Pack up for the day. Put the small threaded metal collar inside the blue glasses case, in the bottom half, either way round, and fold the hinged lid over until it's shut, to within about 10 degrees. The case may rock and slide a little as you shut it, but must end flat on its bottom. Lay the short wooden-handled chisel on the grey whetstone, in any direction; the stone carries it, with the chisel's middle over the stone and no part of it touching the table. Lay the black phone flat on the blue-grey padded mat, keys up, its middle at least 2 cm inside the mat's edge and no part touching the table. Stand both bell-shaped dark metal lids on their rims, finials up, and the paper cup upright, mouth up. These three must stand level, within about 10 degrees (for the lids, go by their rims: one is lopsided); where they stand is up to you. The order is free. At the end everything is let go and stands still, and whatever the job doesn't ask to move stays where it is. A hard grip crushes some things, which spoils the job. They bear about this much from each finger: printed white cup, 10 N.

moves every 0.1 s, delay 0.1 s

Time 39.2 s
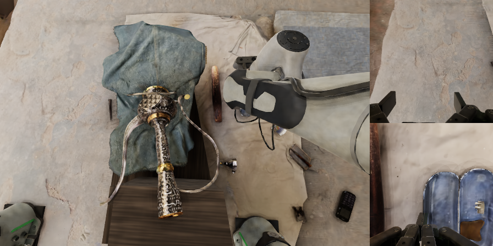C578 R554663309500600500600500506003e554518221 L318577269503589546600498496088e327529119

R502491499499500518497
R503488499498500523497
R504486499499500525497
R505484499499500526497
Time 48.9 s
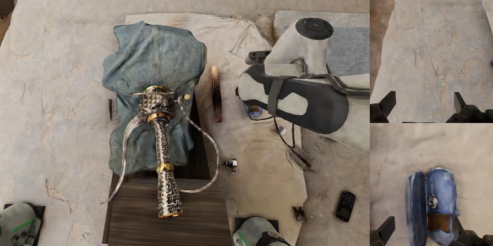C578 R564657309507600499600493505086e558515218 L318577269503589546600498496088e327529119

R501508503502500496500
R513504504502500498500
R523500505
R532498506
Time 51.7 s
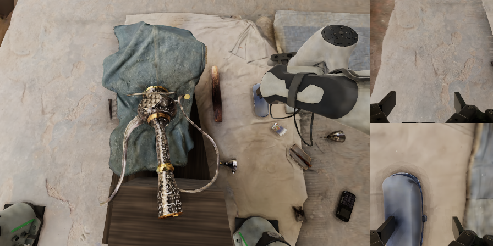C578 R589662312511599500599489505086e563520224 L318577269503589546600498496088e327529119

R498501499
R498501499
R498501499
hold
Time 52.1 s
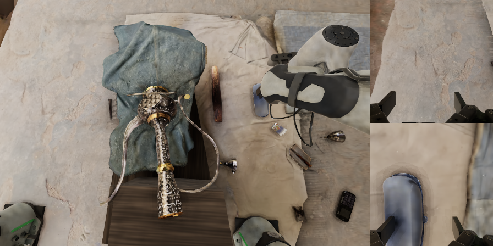C578 R589662312511599500599489505086e563520224 L318577269503589546600498496088e327529119

hold
hold
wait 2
R501483497
R501466496
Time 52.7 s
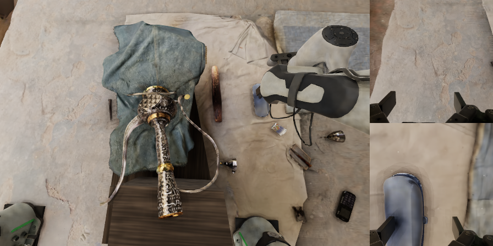C578 R589662312511599500599489505086e563519223 L318577269503589546600498496088e327529119

R509464483499503501486
R516464469498505501486
R523468456497506502487
R520476459497505501500
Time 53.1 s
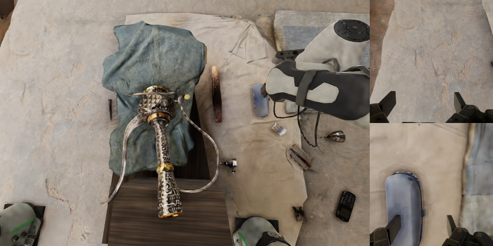C578 R592656309509600500600491502071e565516219 L318577269503589546600498496088e327529119

R519482456497505501500
R519487455496504501500
R522490451496505501500
R520489458497503501500
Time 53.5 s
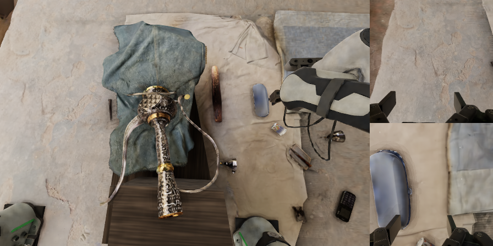C578 R599655297507600496600493495071e568512213 L318577269503589546600498496088e327529119

R521488457497503501500
R521488456497504501500
R523488453497505501500
R519488460498503501500
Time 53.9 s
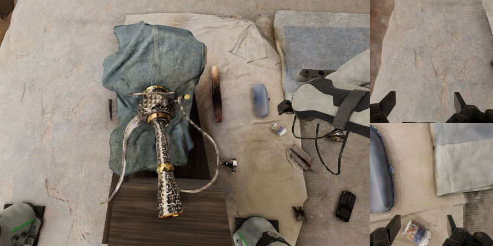C578 R604656287505600494599494489071e570510209 L318577269503589546600498496088e327529119

R520488459498503501500
R521488457498503501500
R523489454498504501500
R520488460498503500500
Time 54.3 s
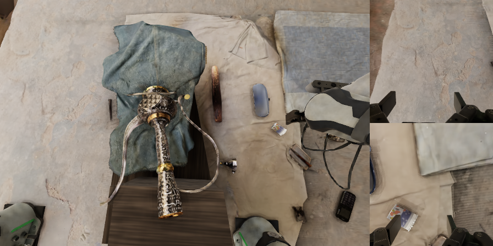C578 R610656276503600491599496484071e572508205 L318577269503589546600498496088e327529119

R520488460498503500500
R520488459498503500500
R522489455498504501500
R518489461498503501500
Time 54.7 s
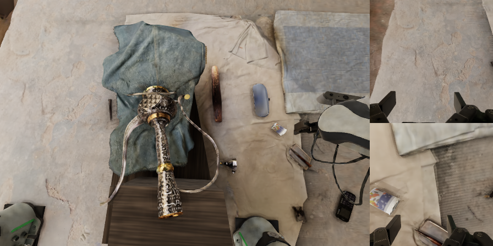C578 R617656266502599489598496478071e574506201 L318577269503589546600498496088e327529119

R519489459498503501500
R519489458498504501500
R521490454498504502500
R517489461498503502500
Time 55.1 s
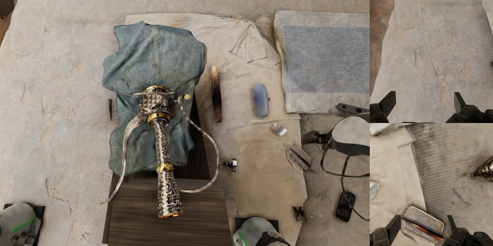C578 R623657255500599487596497473071e577505197 L318577269503589546600498496088e327529119

R518489460498503502500
R518489459498503502500
R519490454497504502500
R516489461497503502500
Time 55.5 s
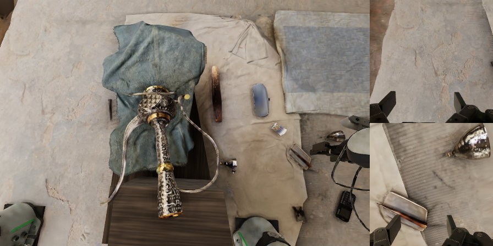C578 R630657244497599485595498468071e579505193 L318577269503589546600498496088e327529119

R516489460498504502500
R517489459498504502500
R519490455498504502500
R515490461498503502500
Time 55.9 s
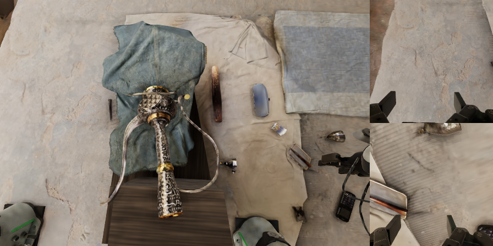C578 R636657234495598483593498462071e581504191 L318577269503589546600498496088e327529119

R515490461498503502500
R516490460498504503500
R518490456497504503500
R515490462498503502500
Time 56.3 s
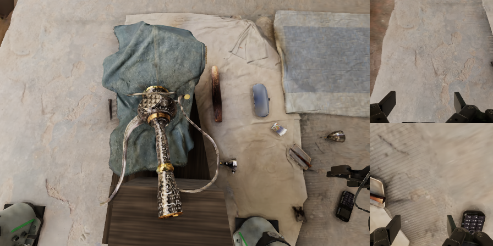C578 R642658223492598482590499457071e583504188 L318577269503589546600498496088e327529119

R517491461497503502500
R517492463497503502500
R517492464497503502500
R517492466497503502500
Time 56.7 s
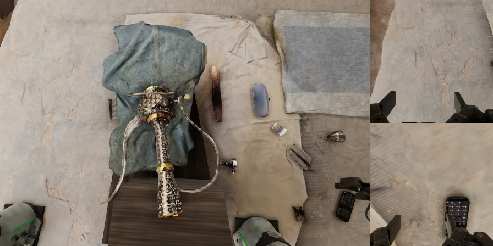C578 R647657213490598481588500452071e584504186 L318577269503589546600498496088e327529119

R514493474497501501500
R513493478497501501500
R512493481496500501500
R513493481496500501500
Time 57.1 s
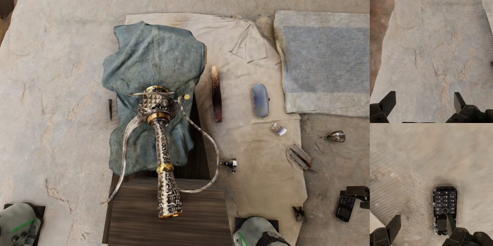C578 R649657207489598482586501450071e585504185 L318577269503589546600498496088e327529119

R513494481496500501500
R513494481496500501500
R513494482496500501500
R512494483496500501500
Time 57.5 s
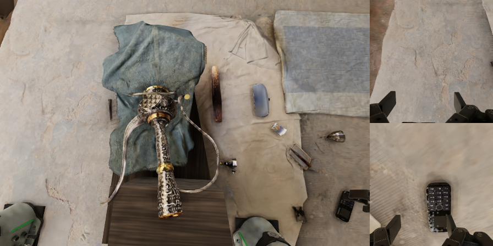C578 R651657204488598482586501448071e586504185 L318577269503589546600498496088e327529119

R512494483496500501500
R511495485496500501500
R509495488496499502500
R508494490496499502500
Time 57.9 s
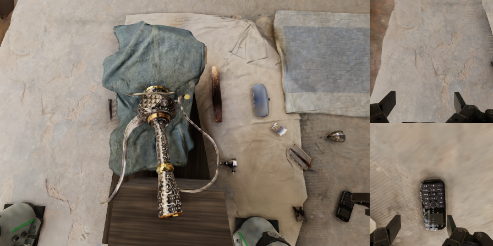C578 R652657202488597481585501447071e586504185 L318577269503589546600498496088e327529119

R507494492496499501500
R507494493497499501500
R506494493497499501500
R506495494497499501500
